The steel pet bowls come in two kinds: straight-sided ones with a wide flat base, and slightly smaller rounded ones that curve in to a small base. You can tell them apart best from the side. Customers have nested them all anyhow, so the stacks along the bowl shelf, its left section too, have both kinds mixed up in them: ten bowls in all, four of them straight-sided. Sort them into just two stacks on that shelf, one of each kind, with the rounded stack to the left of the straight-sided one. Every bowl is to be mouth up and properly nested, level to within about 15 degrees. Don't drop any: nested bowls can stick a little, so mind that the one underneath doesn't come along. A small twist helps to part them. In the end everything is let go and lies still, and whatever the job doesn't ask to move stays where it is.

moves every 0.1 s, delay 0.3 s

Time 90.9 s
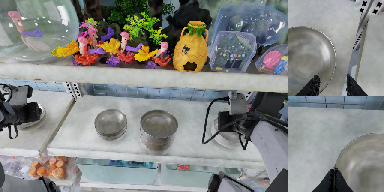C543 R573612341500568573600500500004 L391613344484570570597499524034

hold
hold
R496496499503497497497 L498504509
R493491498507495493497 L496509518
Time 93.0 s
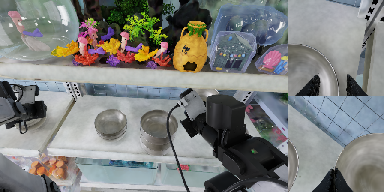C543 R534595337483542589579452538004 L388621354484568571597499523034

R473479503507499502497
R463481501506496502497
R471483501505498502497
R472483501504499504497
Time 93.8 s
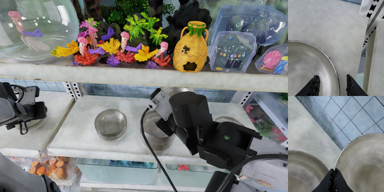C543 R514592336473541587568444548004 L388622354483569571597500524034

R471488500501501506497
R466488499500500506497
R471490499500500506497
R478492500500501505497
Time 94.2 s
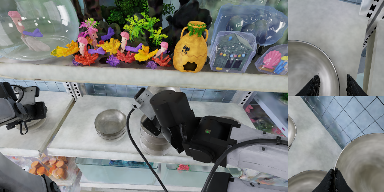C543 R503592335468542585565445552004 L388622354483569571597500524034

R482492500500501504497
R484492500501501504497
R486493499501501503497
R488493499501501503497
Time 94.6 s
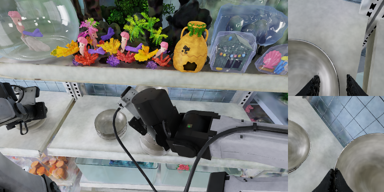C543 R492591335463544582564448557004 L388622354483569570597499524034

R489493499501501503497
R490493500501501503497
R490493499
R490493499
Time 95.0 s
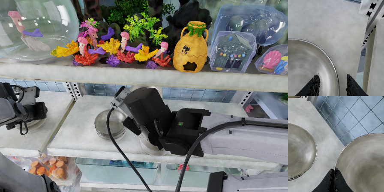C543 R488592334462545581563449558004 L388622354483569570597499524034

R493493499
R496493500502502502497
R498493500502502502497
R498493500502502502497
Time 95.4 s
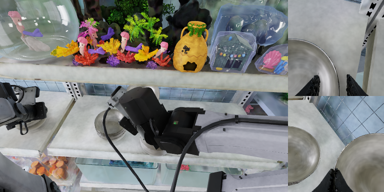C543 R485592334461546580563450559004 L388622354483569570597499524034

R499493500502502502497
R499493500502502502497
R499494500
R500495500
R500497500
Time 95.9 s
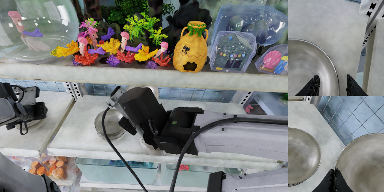C543 R484592334461545580563450559004 L388622354483569570597499524034

hold
hold
hold
hold
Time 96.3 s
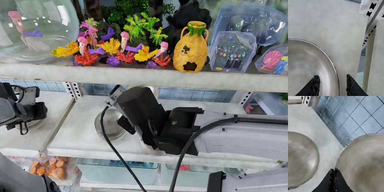C543 R484590334461543581565450558004 L388622354483569570597499524034

R489503497496499502497 L500499501501500500466
R479505495493499504497 L500499501501500500466
R467509492488498506497 L500499501501500500486
R462515488485498507497
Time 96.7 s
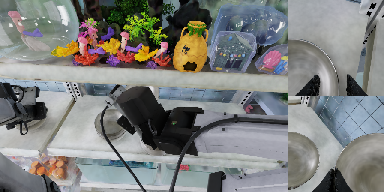C543 R484590334461543581565451557004 L388622354483569570597499524024

R473516489486498505497
R474521487485498504497
R474523487483498504497
R471524487482498504497 L503498498500504500498
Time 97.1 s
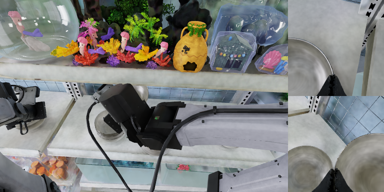C543 R473589333458546578569460561004 L388622354484569570597500523003

R472525487482498504497 L506497497500508499498
R479524489482498503497 L507496494499510498498
R482523490483498502497 L507495492498511497498
R486523491484498501497 L502483492499508499498
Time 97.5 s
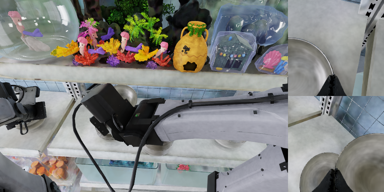C543 R463593331454552572571473564004 L389622354484569571598500522003

R490523493485499500497 L498473494500505500498
R496521493488499498497 L498473497501503501498
R498520494488499498497 L497475497503502502498
R499520494488498498497 L497480497503501503499
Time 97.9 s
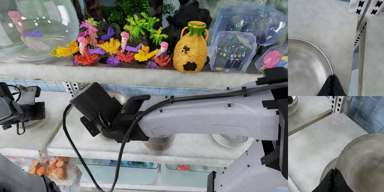C543 R456596330451557566573485567004 L390621353492570571599497513003

R499522495488498498497 L496482498503501504499
R500525496488499498497 L495482499503500504499
R503528498490499497497 L495482499503500504499
R505528499492499497497 L495482499503500504499
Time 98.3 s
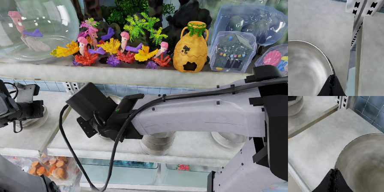C543 R454598329450560562573491567004 L391619353495571570599496512002

R505524499494499497497 L494482500504500504499
R506523499495499497497 L494485502504500504499
R507525499495499497497 L495490503503501503499
R507527498496499497497 L498495503
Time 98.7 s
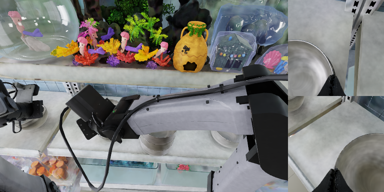C543 R452602328449564558573496568004 L391617352494571570599496512002

R508529498496499496497 L499498502
R508529498496499496497
R508525498496499497497
R508522498496499497497
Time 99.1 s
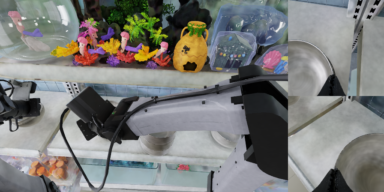C543 R452604328449564558573497568004 L390614352493569572599499511002

R508519498496499497497
R508518498496499497497
R508519498496499496497
R508519498496498496497
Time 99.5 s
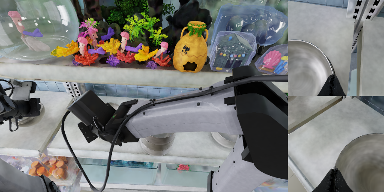C543 R452606328449564558573497568004 L390614352493569572599499511002

R507517499496499496497
R505512499497499497497
R503506499
R502503498
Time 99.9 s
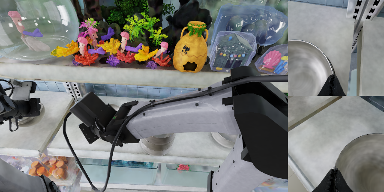C543 R453609328450566556573498568004 L390614352493569572599499511002

R502502498
hold
hold
R501500499500500499531 L499506501
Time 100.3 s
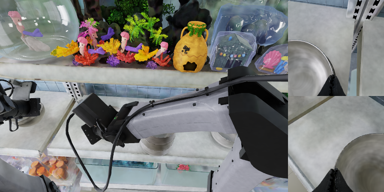C543 R453611328450567555573498568004 L390614352493569572599499511002

R501500499500500499531 L499511501500500501499
R501500499500500499521 L500517501500500502499
L501524499499500502499
R503490497 L503530496497500501499
R505481495 L504532495496499500499
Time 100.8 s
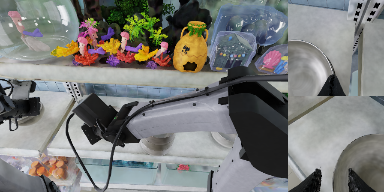C543 R453611328450567555573498568033 L389613353492568573599500511002

R508470496502501502500 L504529495496499499499
R509457499505502507500 L503526495496499499499
R519452503508505511500 L503524495496499498499
R530458506510507512500 L504523495496499498499
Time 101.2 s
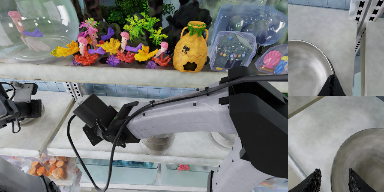C543 R455612327452569554573497568034 L389616354491566574599501511002

R528474506509507508500 L505522494496499497499
R532482510509508506500 L507521492496502497499
R534484513509508507500 L509521491495506497499
R543484513509509507500 L511520490496509498499
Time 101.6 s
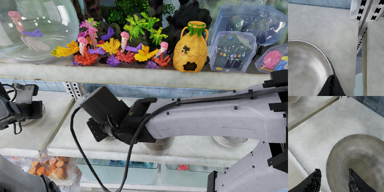C543 R460602326448564557574499568034 L388618354491566575599502511002

R533480512509507507500 L512520490495508497499
R531479512510507507500 L513519489495510497499
R534483512510507506500 L514520487494512496499
R543486512509508506500 L513520485494514495499
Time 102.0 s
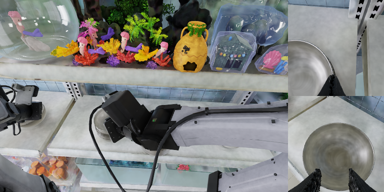C543 R473601327450560563578499562034 L388619354493565576600503507002

R532484511508506505500 L513518488494512495499
R530483510508506505500 L512515489495512495499
R533487508507505504500 L513515489495513495499
R542491508507506504500 L512514487495514494499
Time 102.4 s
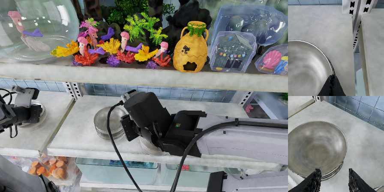C543 R484600329452556568581499558034 L389620352498565576600504498002

R530490505505504503500 L513514489495511494499
R529493503504502502500 L514512489495511493499
R532498502502502500500 L516511488494512492499
R542501502502504499500 L514510487494512492499
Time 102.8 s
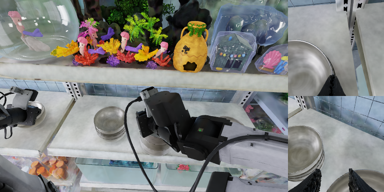C543 R497597333456549575586500550034 L388620350506565575599506487002

R529500500 L514511488494510492499
R528502498500501499500 L516511488494509491499
R531505498499501498500 L516511488494509490499
R540505498499503499500 L515508488494509490499
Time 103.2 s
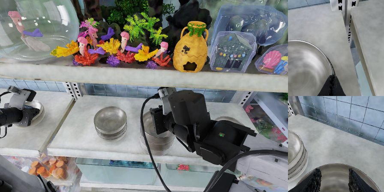C543 R509595335460545580590501544034 L388619349512566574598507479002

R527503496 L514509489495508490499
R524507494498500498500 L516507489495506490499
R527509494497500498500 L517505490494504489499
R537511495497503498500 L517503490494503489499
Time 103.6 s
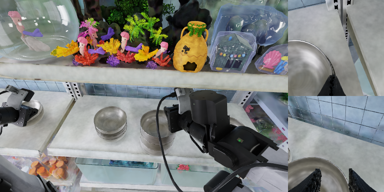C543 R521595336467544583593502536034 L387618348516567573596507472002

R525508494 L515503491495503490499
R519510492498498498500 L515500492495502491499
R520513492497498498500 L514497492496502491499
R533517493496502498500 L513492494496502492499
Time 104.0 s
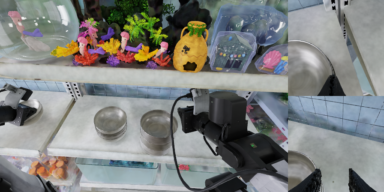C543 R532596336474546585596502529034 L387616348519567572595506470002

R521512494 L514494494497502492499
R516512493499497499500 L515497493497501492499
R516514493499496499500 L516501492497501492499
R528517493499501498500 L516502491496501492499
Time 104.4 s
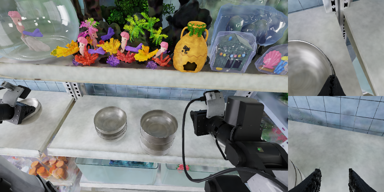C543 R546600335483550585598502519034 L386614348519568571595505469002

R517512495 L516502492497501492499
R514513496499496499500 L516502492497501492499
R516514496499496499500 L514501493497501493499
R523516495499500499500 L512501494498501494499
